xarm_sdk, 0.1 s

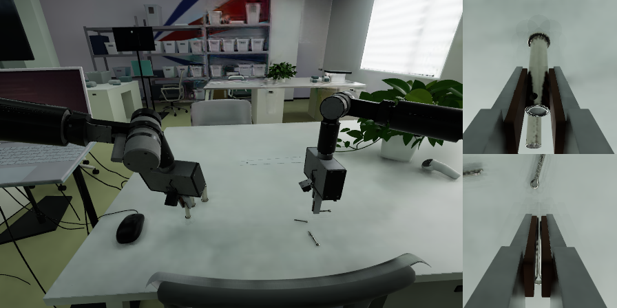R 631 -240 46, 0 0 -100, 100 3 0, 3. L 636 132 69, 36 -10 -93, 26 96 0, 13. Base. Camera 121 -1 458, 91 0 -42, -1 -100 -2
right.set_servo_cartesian([631.4, -240.5, 45.7, -179.8, 0.0, 91.6])
right.set_gripper_position(29)
left.set_servo_cartesian([635.9, 132.0, 69.3, -179.9, 21.8, 164.8])
left.set_gripper_position(145)
base.move(0.0, 0.0, 0.0)

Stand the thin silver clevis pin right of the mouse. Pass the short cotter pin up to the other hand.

right.set_servo_cartesian([624.2, -223.9, 57.8, -179.8, 0.0, 76.4])
right.set_gripper_position(0)
left.set_servo_cartesian([618.2, 151.6, 63.3, -179.9, 21.9, 164.8])
left.set_gripper_position(0)
base.move(0.0, 0.1, 0.1)
